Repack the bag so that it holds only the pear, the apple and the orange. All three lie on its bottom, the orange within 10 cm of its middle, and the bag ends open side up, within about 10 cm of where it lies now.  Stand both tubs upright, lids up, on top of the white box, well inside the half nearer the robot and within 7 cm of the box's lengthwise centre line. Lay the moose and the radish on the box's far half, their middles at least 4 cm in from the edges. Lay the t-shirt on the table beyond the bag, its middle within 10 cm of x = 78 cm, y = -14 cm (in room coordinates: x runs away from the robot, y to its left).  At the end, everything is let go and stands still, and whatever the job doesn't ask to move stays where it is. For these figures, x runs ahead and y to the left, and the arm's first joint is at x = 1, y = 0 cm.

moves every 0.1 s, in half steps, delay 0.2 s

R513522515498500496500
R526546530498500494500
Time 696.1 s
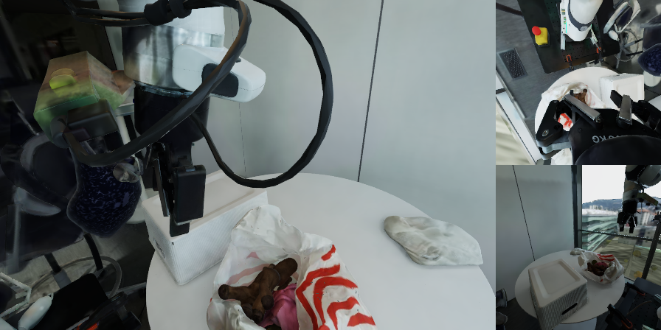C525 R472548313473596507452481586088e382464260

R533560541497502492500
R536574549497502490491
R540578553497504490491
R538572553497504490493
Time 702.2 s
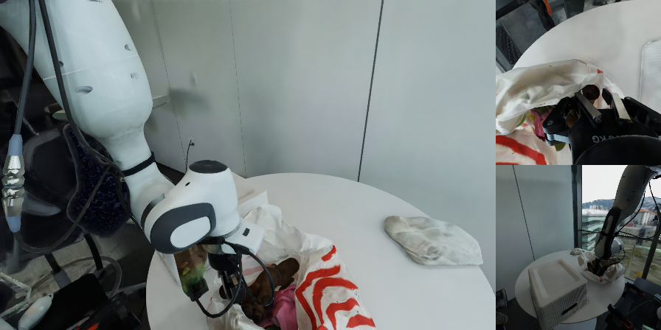C525 R483634345501600499458501591055e435472311

R505520488
R505516490
R503512490
R503510490
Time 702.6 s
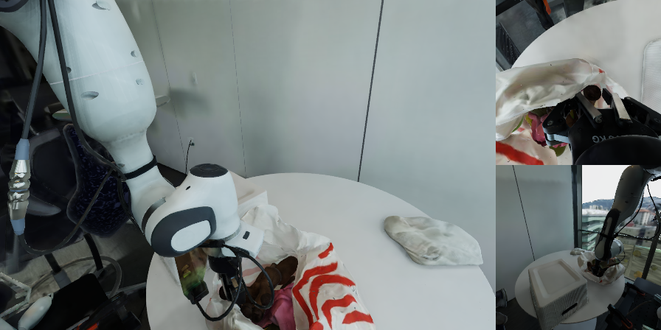C525 R483636345501600499459501591055e437474312

R503510490
R503508492502498502460
R501506492502498502460
R500504494500498500460
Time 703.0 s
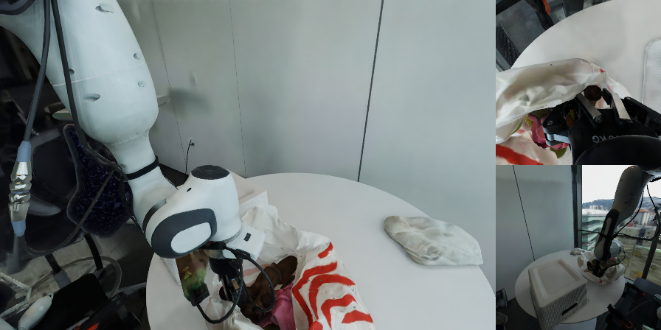C525 R483637345500600499459501591054e437474312

R498502498500500500460
R494500504500500500467
R492500503500500500474
R492500503500500500474
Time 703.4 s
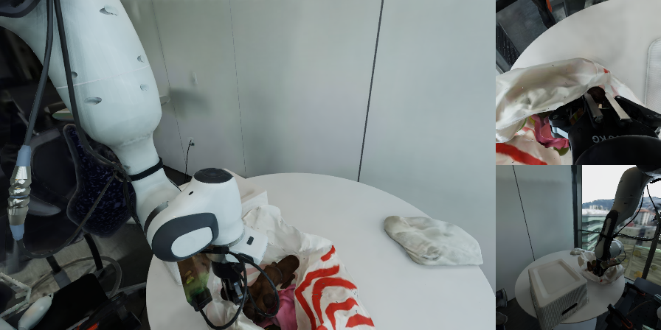C525 R484637343500600500459500591026e439474312

R492500503500500500474
R494500504
R494500504
R494500504
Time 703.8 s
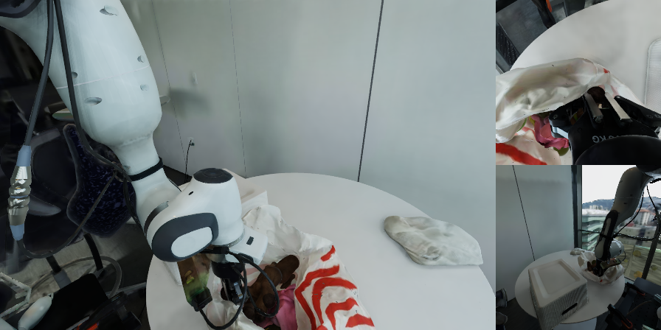C525 R484637343500600500459500591025e438474312

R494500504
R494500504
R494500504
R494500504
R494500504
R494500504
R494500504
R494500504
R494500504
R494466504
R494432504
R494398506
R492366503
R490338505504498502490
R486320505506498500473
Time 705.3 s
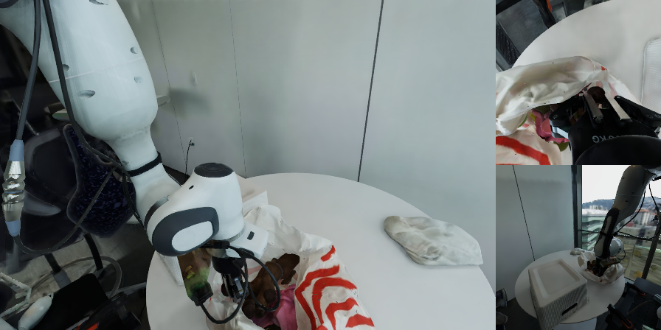C525 R485633345500600500459500591026e435472309

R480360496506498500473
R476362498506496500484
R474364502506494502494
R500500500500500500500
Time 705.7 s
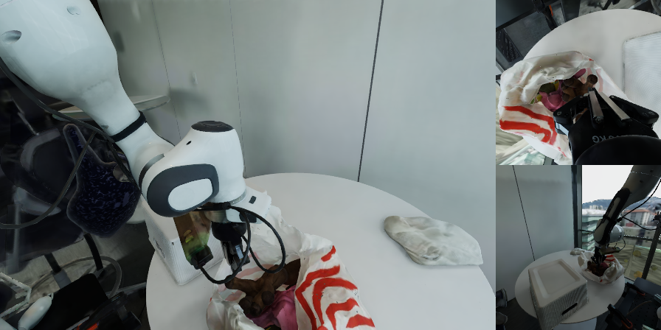C525 R487613348500600504458496591003e424464299

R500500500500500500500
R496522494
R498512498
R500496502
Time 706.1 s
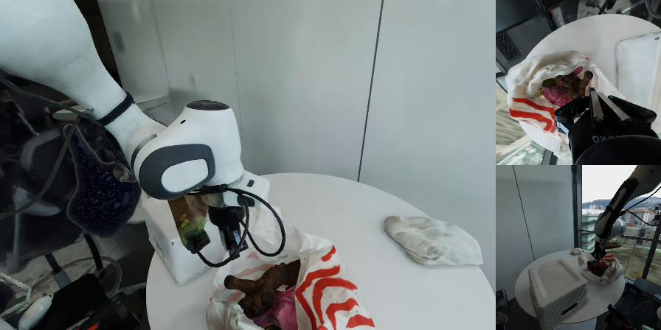C525 R487607349500600506457495590000e419461294

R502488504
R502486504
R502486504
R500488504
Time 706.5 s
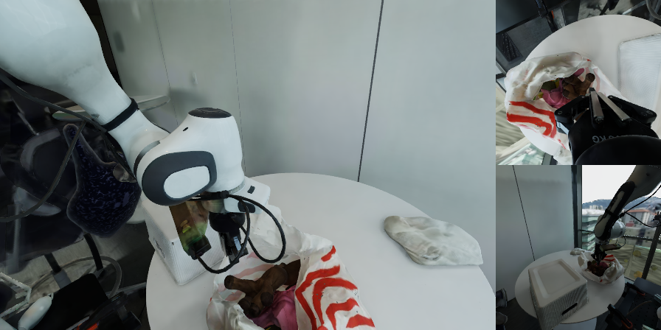C525 R487609349500600505457496590000e420462296

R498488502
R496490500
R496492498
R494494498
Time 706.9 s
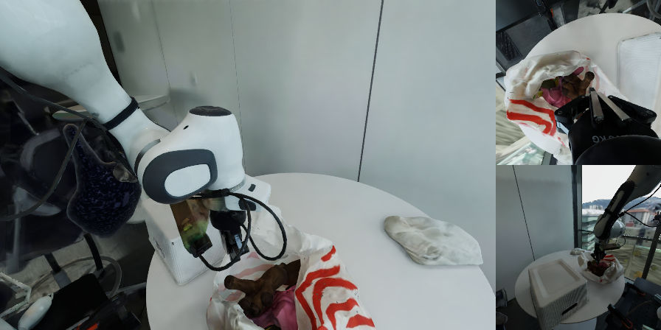C525 R487608349500600505457495590000e420462296

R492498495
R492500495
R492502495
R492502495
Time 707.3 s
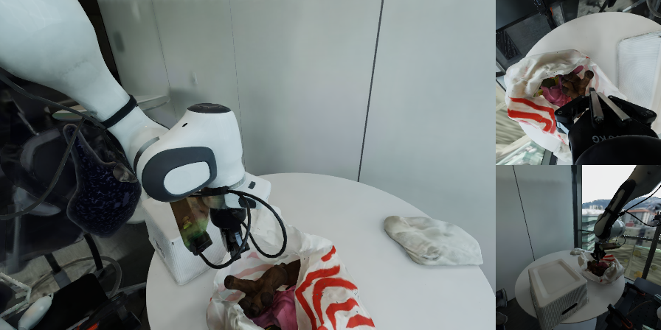C525 R488607350501600506457495590000e419462295

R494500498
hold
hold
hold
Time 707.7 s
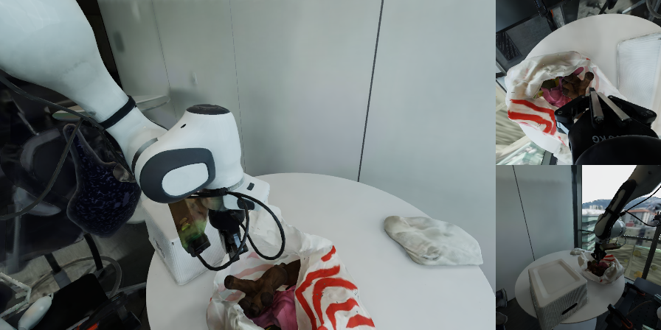C525 R487608349500600506457495590000e419462295

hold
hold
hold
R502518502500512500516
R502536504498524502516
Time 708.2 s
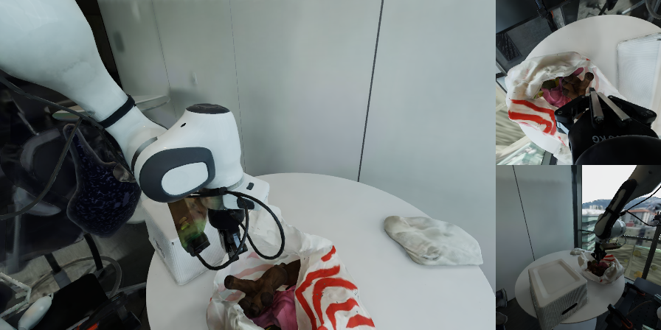C525 R487607349500600506457495590000e419462295

R503552508498534502529
R505566510498538502519
R511572515498540500532
R517576517496540498526
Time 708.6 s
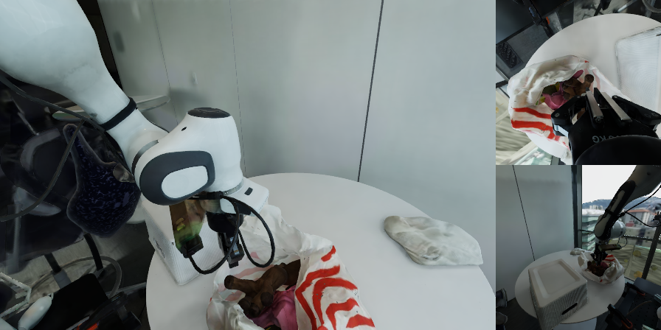C525 R485610348499600505468495594019e420462296

R519582518498530498520
R522586520498522496511
R523592518500514496500
R521590518500508496500
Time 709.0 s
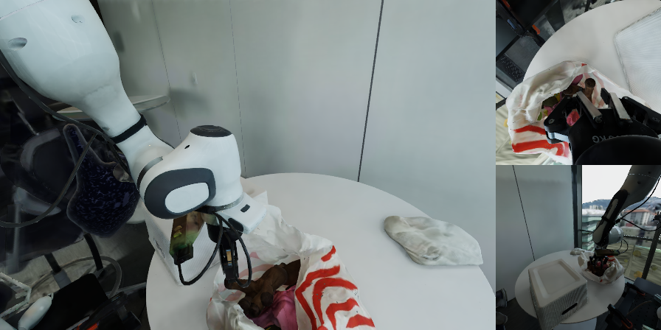C525 R484619349498600503484496599050e425465302

R519578518
R521568514
R523560512
R523552510
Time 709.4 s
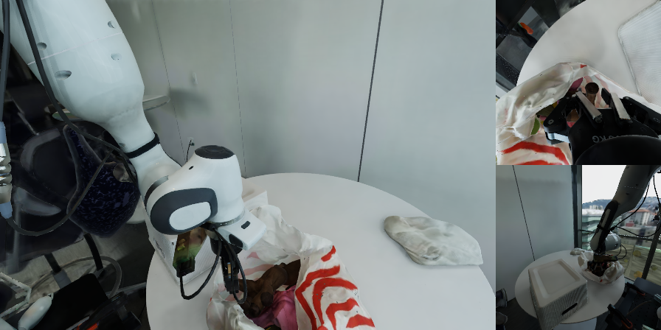C525 R484629350498600503489497599052e432470310

R521548508
R519542508
R519540508
R519538508
